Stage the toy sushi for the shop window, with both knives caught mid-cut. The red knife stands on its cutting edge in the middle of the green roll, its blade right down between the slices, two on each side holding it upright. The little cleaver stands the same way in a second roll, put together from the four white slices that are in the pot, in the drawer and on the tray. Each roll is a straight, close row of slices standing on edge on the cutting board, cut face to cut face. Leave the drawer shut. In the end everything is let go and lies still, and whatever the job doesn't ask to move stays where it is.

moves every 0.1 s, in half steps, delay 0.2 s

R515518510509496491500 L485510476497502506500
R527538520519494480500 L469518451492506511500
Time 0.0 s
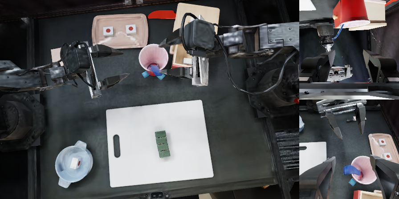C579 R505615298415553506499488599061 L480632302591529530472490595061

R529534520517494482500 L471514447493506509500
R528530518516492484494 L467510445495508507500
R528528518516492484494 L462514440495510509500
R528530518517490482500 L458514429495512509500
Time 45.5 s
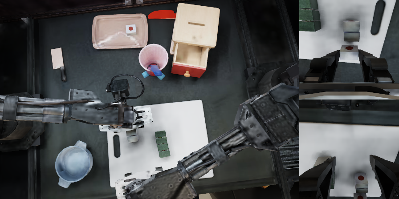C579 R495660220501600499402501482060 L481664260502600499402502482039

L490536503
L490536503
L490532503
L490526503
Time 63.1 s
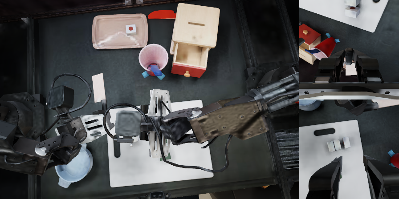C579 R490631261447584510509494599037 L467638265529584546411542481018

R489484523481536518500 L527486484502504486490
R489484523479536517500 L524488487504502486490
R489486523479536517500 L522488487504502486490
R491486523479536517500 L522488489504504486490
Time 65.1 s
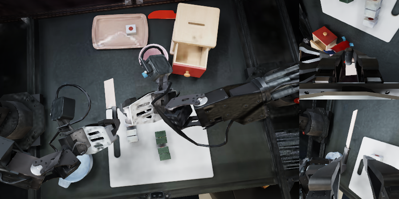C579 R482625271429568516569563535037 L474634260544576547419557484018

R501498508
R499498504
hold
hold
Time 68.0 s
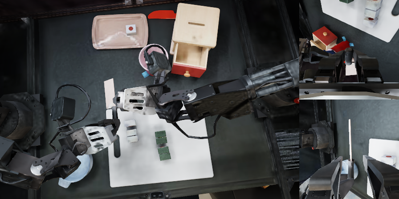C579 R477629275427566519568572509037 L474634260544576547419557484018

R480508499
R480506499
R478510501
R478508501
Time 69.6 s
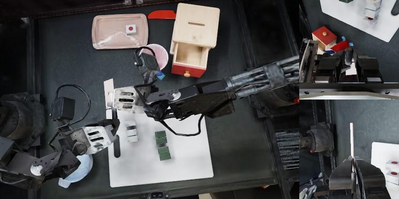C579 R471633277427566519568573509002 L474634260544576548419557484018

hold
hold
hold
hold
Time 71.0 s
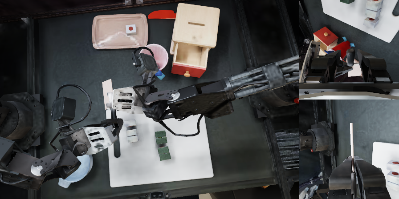C579 R470633276427566519568573509002 L475634259545576547420557485036

hold
R504502503 L488482488
L477464477
L468442467497508493500
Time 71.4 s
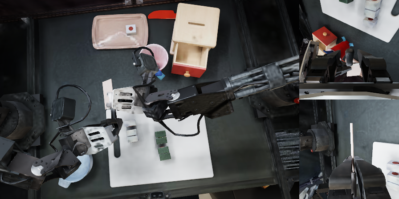C579 R470633276427566519568573509002 L474634260544576548419557484036

L463430460495518489500
L473448474497514490500
R512482504503494496498 L469476516501510494506
R523468507507488495498 L464494553505510495506
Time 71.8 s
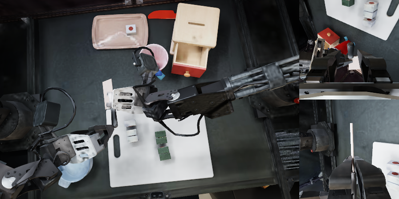C579 R470633276427566519568573509002 L469624253550575543421560488036

R529450510507486495498 L461496577507510493500
R533440513507486497499 L467506586509506495505
R534438515507488495499 L475516587510502499500
R535438513505486495498 L479524588512500502500
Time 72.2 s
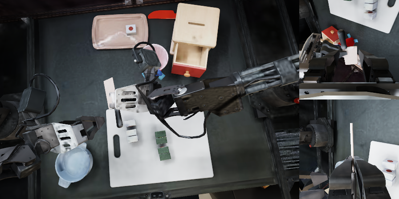C579 R474628276428567516569570518002 L464623261555572542422562494042

R523452509503490496498 L485520563510500501500
R521448507502490498498 L487522561510500503500
R524438503504488499498 L488528569511500506500
R528424502506484499498 L486530585513498508500
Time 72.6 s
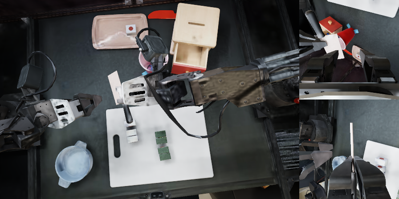C579 R480620278430570513571565527002 L461625275555570546422562499045

R520440503504490499498 L489524565509496505500
R521448495502490498498 L491528561509498507508
R527448484504486499498 L493532566509500509508
R534444477506482499498 L493538580510498514505
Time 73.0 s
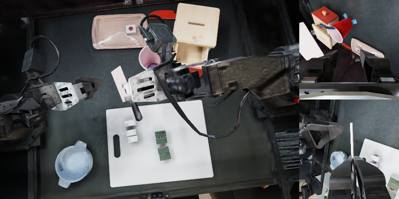C579 R485611278431572510570562535002 L460628286553568551421561501047

R523456479504486501498 L491532561508498511500
R512490469504484499498 L495536560508500511505
R503524464507482497498 L497538564508504513505
R504544458509480495498 L497544578508502515500
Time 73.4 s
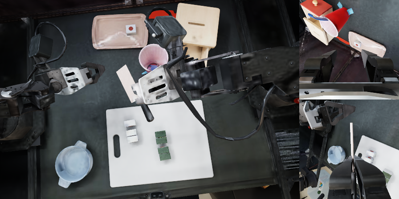C579 R490606276432573508569559542002 L460632297549568555418556503054

R501560462509478493498 L499546581508504515500
R497568463511474492498 L503544577508508515500
R494564473509478491498 L505534565508510513500
R493566475509478491498 L511530566508512511500
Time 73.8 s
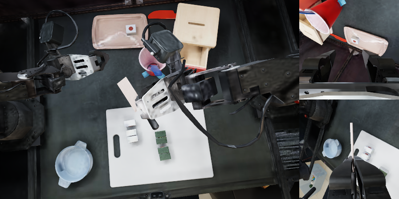C579 R491613270433575503564555555002 L460639312544569557412547510057

R494570473512474490498 L514534569509516509500
R495558477507480491498 L510526554505514507500
R493556477509478491498 L512524554505518507500
R493562477512474490498 L518528557507522507500
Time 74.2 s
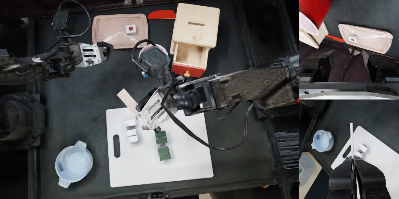C579 R490622267437578500558548566002 L462645322544570557411540519057

R493568477514470488498 L520532561509526505500
R495566479512470488498 L520532561509528505500
R495560479512470488498 L522526556512532504500
R494558483514470488498 L521526551512534504500
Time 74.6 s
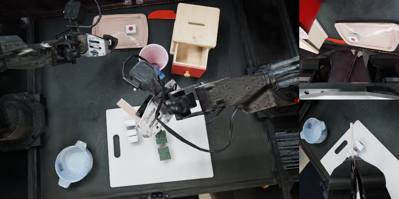C579 R489630265441581496550539577002 L464650331547569554412534533057

R494554487514472490498 L520522547512534502500
R492548487512472490498 L520522541512536502500
R490538486512472490498 L519518537512536498500
R488532488512472490498 L519520535512536498500
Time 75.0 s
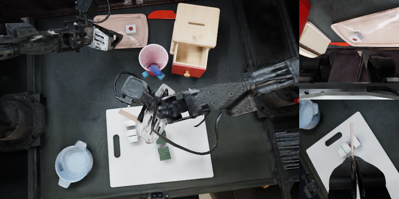C579 R490641262450586493534527590002 L468656340557567547422527556057

R487530490511474492498 L518514533513534494500
R487528490511474492498 L518512531513534494500
R489526490511474492498 L516510527513534492500
R489520492511474492498 L519506525514536490500
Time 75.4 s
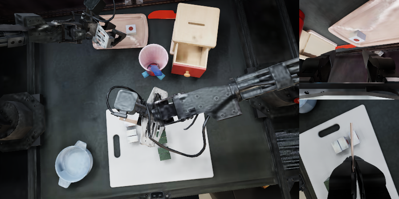C579 R489648260457590493518517597002 L471661346567564538437521575057

R489518492509474491498 L515506522516536490500
R489518492509476491498 L515504520518534488500
R489518492509476491498 L514502518518534486500
R489518492509476493498 L514500518516530486500
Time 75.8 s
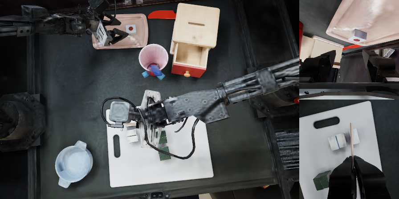C579 R489652260464593493502508600002 L474664349576558528457514589057

R489510492507484497498 L508496511510520489500
R491508493505486497498 L508492511510518487500
R489508492507484495498 L509492509512520488500
R491510491507484495498 L507492509510518487500
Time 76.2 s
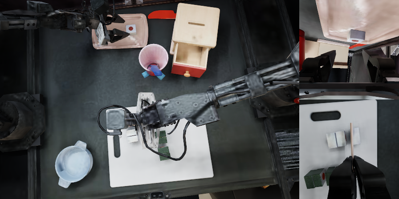C579 R489655260468595495491503600002 L475666351582553520471509595057

R491504491502490498498 L505494511512520486500
R493498489 L508494511514524484500
R493498491 L504490513510518487500
R493498489 L503488508505508491500
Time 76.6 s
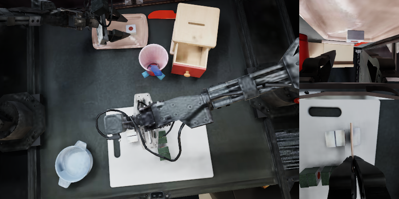C579 R488656260472596496484499599002 L477667352588547512485502599057

R493496491 L501484506501502494500
R495496491 L501482506
R497498493 L499484504
L501484504
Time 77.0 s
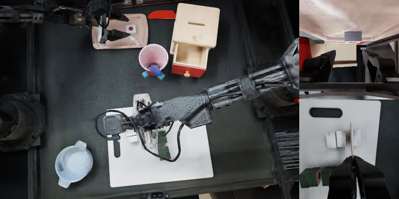C579 R488656259471596496484500599002 L477668353589544508492499600057

L499486506
L499488504
L499488504
L500492502
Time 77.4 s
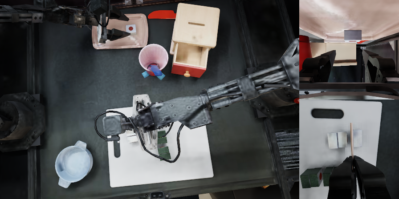C579 R487656259471596495483500599002 L477667353590543508491500600057

L500492502
L502492500
L502494500
hold
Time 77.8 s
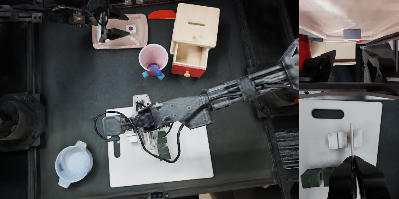C579 R487656258471596495483500599002 L477667354590542508491500600057

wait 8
R500514500 L502516500
R500526498502500498498 L506532501
R502534498 L508540503
R506536499 L508550497
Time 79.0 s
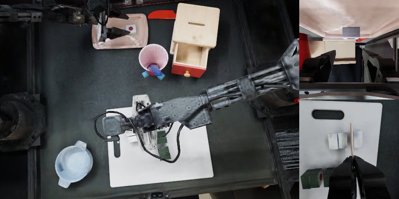C579 R487657258470595495483500599002 L478666355590542509490499600057

R506536501 L507548495
R506536503 L507542493
R510528503 L505534493
R510526503 L505526493
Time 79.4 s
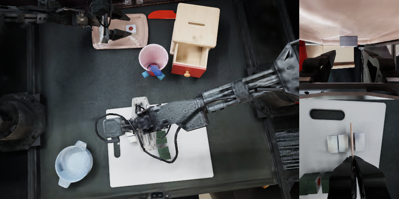C579 R486662258470595495482499598002 L478671355590542510490499599057

R510524501 L503522492
R510528503 L503524490
R508526501 L503518492
R508528503 L503518492
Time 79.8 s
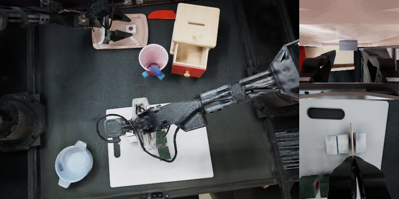C579 R486664258470595495482499598002 L479673356590542510490499599057

R508528503 L501518492
R510522503 L501518492
R510516503 L501512492500500500460
R510512503 L501508494500500500460
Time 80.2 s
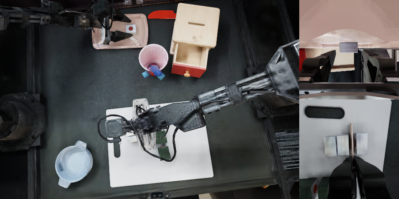C579 R486667258470595495482499598002 L479674355590542509490500599057

R510512503 L499506496500500500460
R510512501 L499506496498500500466
R508510503 L499506496498500502466
R508508503 L499504496500500502466
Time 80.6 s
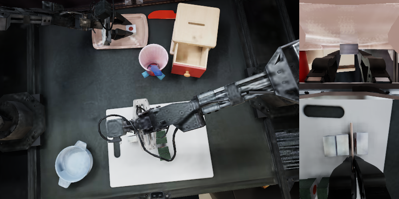C579 R486668258471595496483499598002 L479674355591541510490499599035

R506506501 L497506495
R506506501 L498504498
R506506501 L498504498
R506506501 L498504498
R506504503
R506506503
R504504501 L498504498
R506504501 L498504498
R506504503
R504504501
R504504501
R504504501
R504506501
hold
R504504503
R504504503
R502504500
R504504503500500500522
R504504503500500500522 L498504498
R498498500500500500516
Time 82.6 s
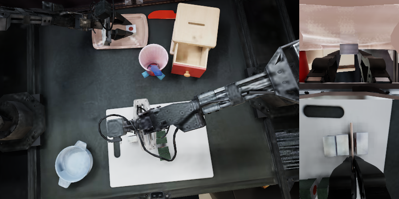C579 R487669258471596496483499599007 L479674355591541510490499599035

R490490499
R490490499
R486486496499500506500
R488488496
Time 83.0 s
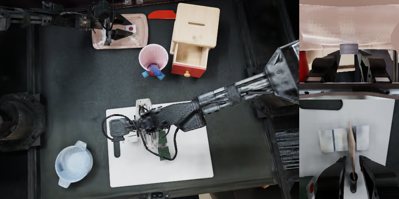C579 R489670259474596497483499599023 L479674355591541510490499599035

R492472497 L498478498
R494456497 L498454500
R504432499 L498420486498492500490
R510408501497498504500 L500394474500484498490
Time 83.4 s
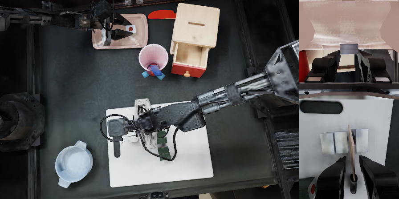C579 R488669258473596497483499599023 L479674354590543509490499599035

R533416509498494502500 L501406454498482498490
R554432520498492502500 L501436436494484501490
R569450528496492497500 L498460429490484503490
R555470528 L499468451492488501490
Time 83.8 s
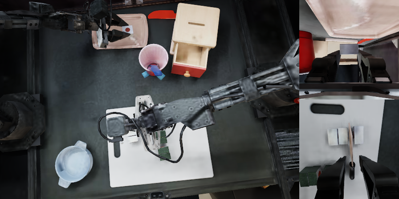C579 R491656259472596495481499598023 L477664347587547514483502598035

R555478538498496498507 L499472453492488501490
R560480549499496496507 L495478449492488501490
R566476558497496495500 L497478433490488503490
R550484546 L503480450492492501490
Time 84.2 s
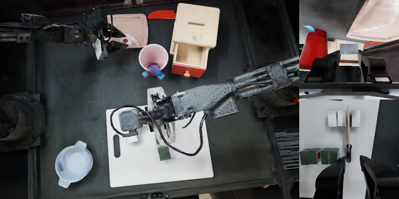C579 R501649264473596492476501597029 L475663333583553517475508596035

R548490549496500497500 L504482456494490501490
R553494554494498497500 L502482456492488501490
R559490569494500497500 L504482444492486503490
R545494555494502497500 L508482459494490501490
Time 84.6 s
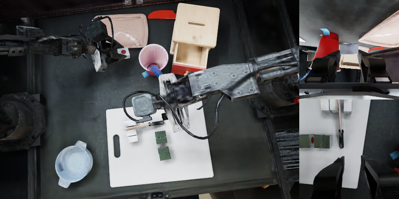C579 R508646271473596490475503597029 L474663324580557518470511595035

R543498553494502497507 L509484465494490501490
R546502557492500497507 L507486463490488501490
R551500570492502497500 L509486451490486503490
R538502556494502497500 L511484463494492501490
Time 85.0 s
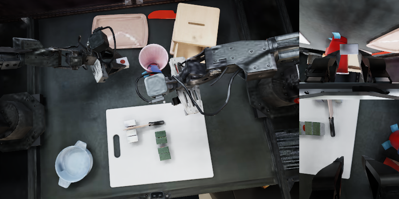C579 R515643280473595487474506596033 L473663315576562520465514592035

R539504554492502499500 L512486469492490501490
R542502557490502501500 L512486469490486503490
R546500573490506503500 L516486460490486503490
R537504556492506501500 L517486468492492501490
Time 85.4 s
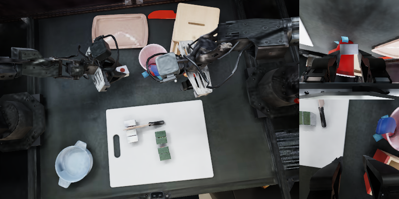C579 R521641292471594483474510596035 L474664307571567521457517589035

R533504551491504505507 L514486472492490501490
R535502555491502507507 L514486474490486501490
R540502570489506508500 L519484464488484502490
R533506553491506505500 L520482475492490499490
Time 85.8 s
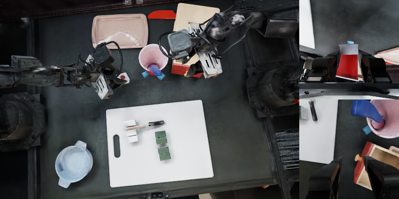C579 R526640302467592480475511596039 L474664301567571521452519586035

R531504551493506507500 L523478479490488499490
R529502553492504511500 L525476479488484498490
R535500570492508515500 L528476474486482500490
R529504553492508511500 L529476480490488499490
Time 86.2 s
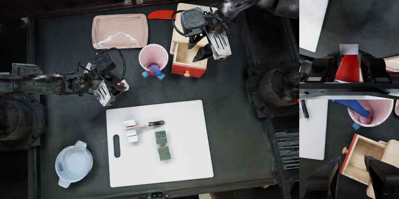C579 R530638313460589479476512596042 L473665295561576521445522580035

R527504548494506511500 L527476482488486498490
R529502551494504513500 L527474482486482500490
R533498569495508518500 L528476476486482502490
R527504550494508513500 L527474482490486499490
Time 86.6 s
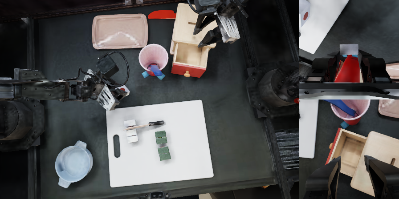C579 R534636324451585480478510597042 L474665290555581521437524573035

R526506546496506514500 L529476482488486498490
R525508552498504516500 L527478484484482500490
R531506567497508518500 L527480480482480501490
R524508546496508512500 L524482485488486500490
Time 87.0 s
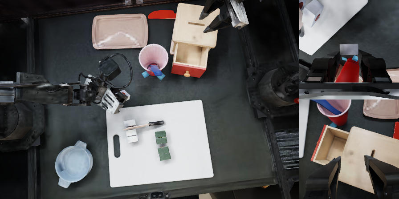C579 R539634335442579483479506598042 L474665286549585519429526565035

R523508548498506514500 L526484486486484502490
R524508556499504518500 L527486484481480503490
R528508561499506518500 L525488483481480505490
R531508569501508518500 L525486481479478505490
